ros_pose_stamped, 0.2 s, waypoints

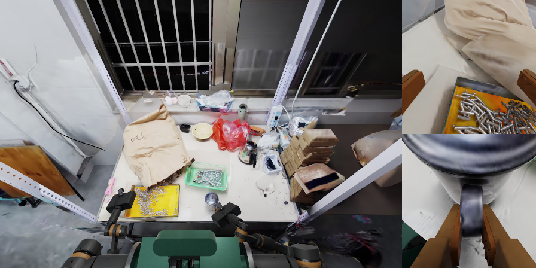R 313 -125 61, 52 37 -77, 57 -82 -1, 11. L 428 431 100, 93 1 -38, 12 -96 27, 72. Camera -41 -54 1179, 64 2 -76, 0 -100 -3
right_pose: {position: {x: 0.3128, y: -0.1251, z: 0.0611}, orientation: {x: -0.899, y: -0.281, z: -0.320, w: 0.103}}
right_gripper: {position: 0.0113}
left_pose: {position: {x: 0.4280, y: 0.4312, z: 0.1003}, orientation: {x: 0.820, y: 0.127, z: 0.553, w: 0.077}}
left_gripper: {position: 0.0719}

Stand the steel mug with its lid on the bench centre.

right_pose: {position: {x: 0.3133, y: -0.1250, z: 0.0608}, orientation: {x: -0.899, y: -0.280, z: -0.320, w: 0.102}}
right_gripper: {position: 0.0000}
left_pose: {position: {x: 0.4289, y: 0.4299, z: 0.1023}, orientation: {x: 0.819, y: 0.127, z: 0.554, w: 0.077}}
